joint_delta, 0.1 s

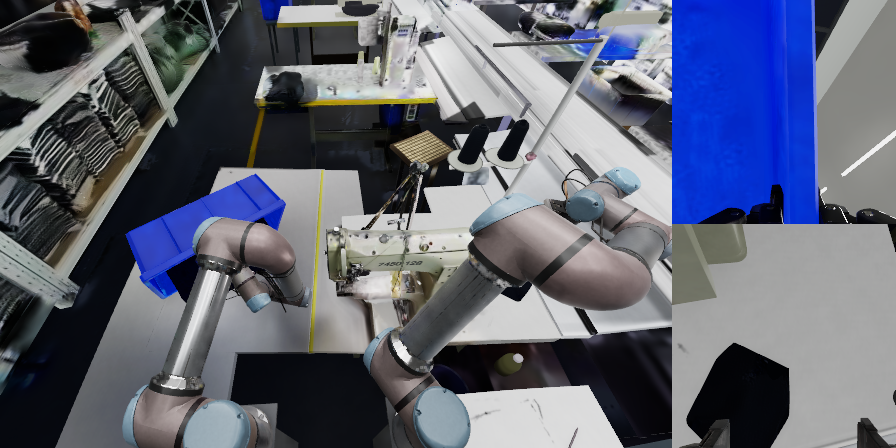R joints 31 -56 75 -104 -76 42, 520 -716 345, 16 20 -97, 97 -20 12, 88. L joints 75 -19 101 -300 -44 122, 608 406 326, 72 55 42, -31 -29 90, 20. Camera -69 -17 1158, 64 -2 -77, -5 -100 -1

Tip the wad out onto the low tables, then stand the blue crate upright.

R500500500500500500499 L497499499493496504480
